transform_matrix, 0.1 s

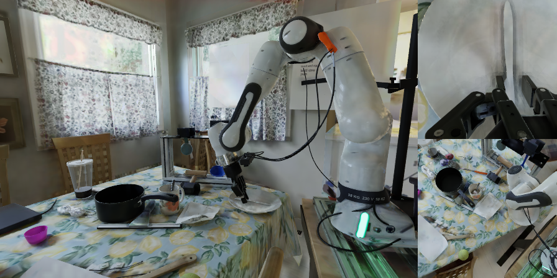R 369 -127 26, -40 2 -92, 6 100 0, 28. Camera 262 710 423, 30 -94 -16, -95 -30 -2
matrix: -0.915 0.062 -0.399 0.369 0.058 0.998 0.023 -0.127 0.400 -0.002 -0.916 0.026; gripper: 0.028

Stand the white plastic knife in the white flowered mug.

matrix: -0.911 0.051 -0.409 0.374 0.054 0.999 0.004 -0.132 0.409 -0.018 -0.912 0.021; gripper: 0.025
